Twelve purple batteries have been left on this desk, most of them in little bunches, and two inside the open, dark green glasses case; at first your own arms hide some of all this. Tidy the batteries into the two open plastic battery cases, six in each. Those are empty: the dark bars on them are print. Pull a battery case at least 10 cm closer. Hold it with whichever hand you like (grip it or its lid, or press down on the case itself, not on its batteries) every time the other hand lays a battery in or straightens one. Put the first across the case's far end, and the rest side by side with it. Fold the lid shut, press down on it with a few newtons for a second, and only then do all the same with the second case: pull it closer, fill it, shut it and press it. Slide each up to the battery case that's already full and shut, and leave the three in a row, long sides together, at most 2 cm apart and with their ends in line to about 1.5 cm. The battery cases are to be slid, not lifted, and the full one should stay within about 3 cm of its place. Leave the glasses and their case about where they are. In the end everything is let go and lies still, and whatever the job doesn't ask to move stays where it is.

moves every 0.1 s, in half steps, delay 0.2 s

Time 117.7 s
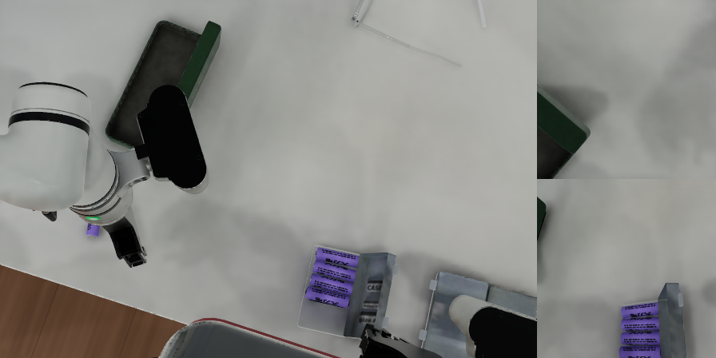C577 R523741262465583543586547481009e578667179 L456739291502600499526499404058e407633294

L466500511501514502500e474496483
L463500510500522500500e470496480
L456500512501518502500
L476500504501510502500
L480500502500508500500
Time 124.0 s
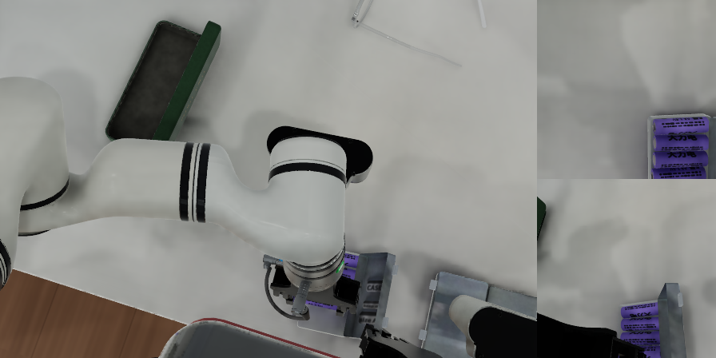C577 R523741262465583543586547481009e578667179 L509743270506599484597490476049e451659287

L511498501
L505498503
hold
hold
hold
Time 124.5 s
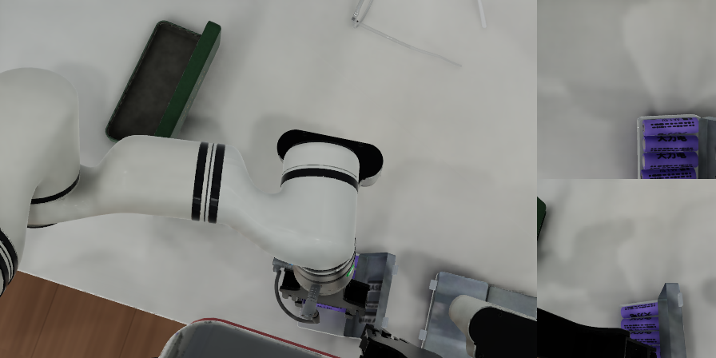C577 R523741262465583543586547481009e578667179 L511743270506599485597490476049e453656288

L504516494497498499490
L506532492
L503532491
L504522492
L501512496500500500514e506492504
L499504498500500500505e505488509
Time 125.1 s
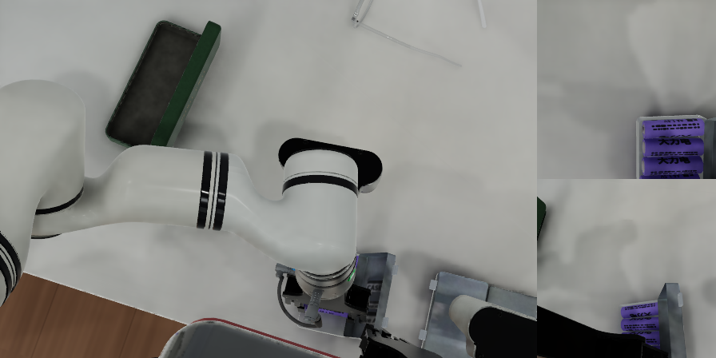C577 R523741262465583543586547481009e578667179 L512748269507598484597489477049e454658286

hold
L499500504
hold
hold
hold
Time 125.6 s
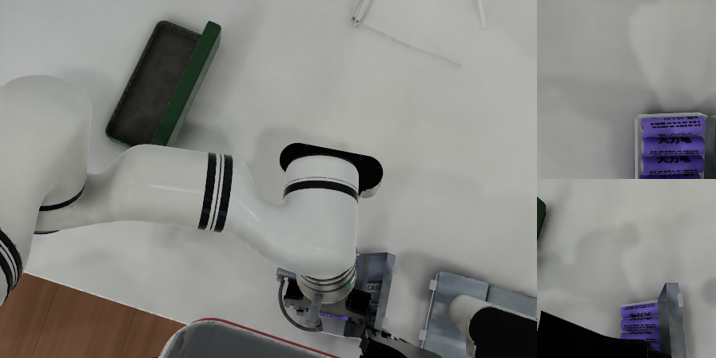C577 R523741262465583543586547481009e578667179 L512749268507598484597489477054e454657287

L490498503
L483498506
L471478507
L465458507
L454462519
L442474527503502501500e445480524
L436480529
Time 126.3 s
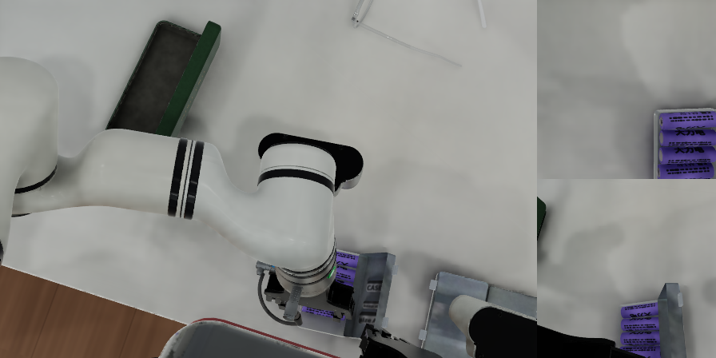C577 R523741262465583543586547481009e578667179 L506743269507598484597489477054e448655290

L436488529503508501500
L433498532503512501500
L431500533504512501500
L454500521503508501500
L456500521503508501505
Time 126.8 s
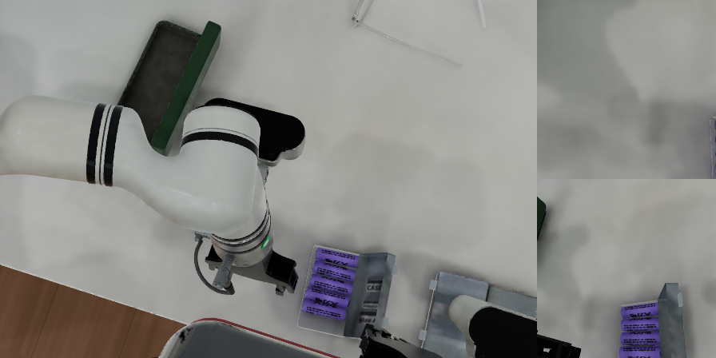C577 R523741262465583543586547481009e578667179 L492740276506599486595490471054e435651294

L445500524502512499505e447496492
L429500534504512501500e437494489
L454500521503506501500
L457500522503506501500
L446498528504512499500
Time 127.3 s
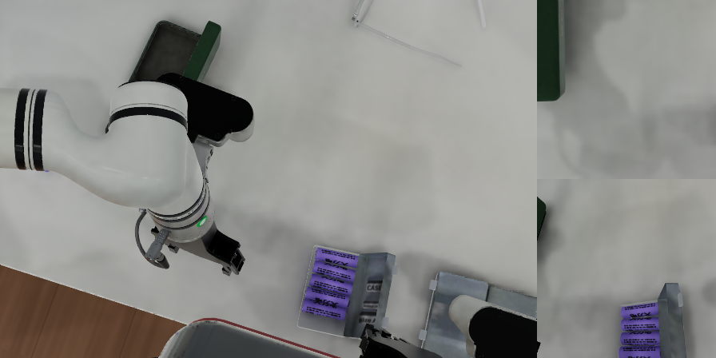C577 R523741262465583543586547481009e578667179 L477740283504599488591492460058e421648293

L431498533504512501500
L456500521503508501500
L456500521503508501500
L445500526504512499500
L428500532504510501500e446484476
